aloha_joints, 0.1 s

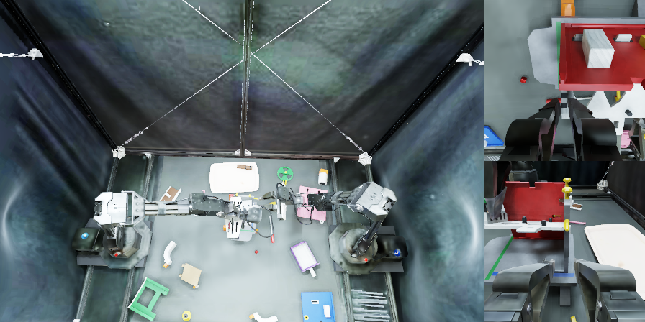R joints -41 13 53 -47 -53 18, 167 -77 90, 4 94 -35, 100 -4 0, 22. L joints 10 12 9 -7 44 16, 67 -8 126, -2 -41 -91, 100 -5 0, 6. Camera -212 12 1254, 44 -1 -90, 2 -100 2
[0.174, 0.217, 0.149, -0.122, 0.772, 0.277, 0.09, -0.717, 0.221, 0.930, -0.824, -0.917, 0.323, 0.33]

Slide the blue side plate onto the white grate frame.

[0.174, 0.217, 0.149, -0.122, 0.772, 0.277, 0.00, -0.746, 0.194, 0.964, -0.845, -0.919, 0.336, 0.34]
